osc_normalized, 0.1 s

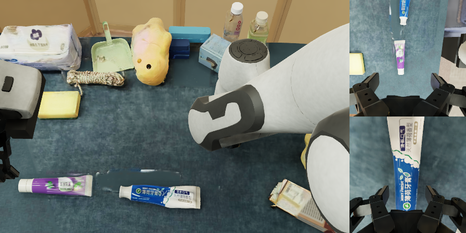R 507 -127 32, 0 0 -100, -96 -28 0, 62. L 328 256 317, 0 2 -100, -100 -1 0, 85. Camera 101 -7 841, 49 1 -87, 2 -100 0

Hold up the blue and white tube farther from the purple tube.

[0.000, 0.000, 0.000, -0.005, -0.001, 0.004, 0.50, 0.000, 0.000, 0.000, 0.000, 0.000, 0.000, -1.00]
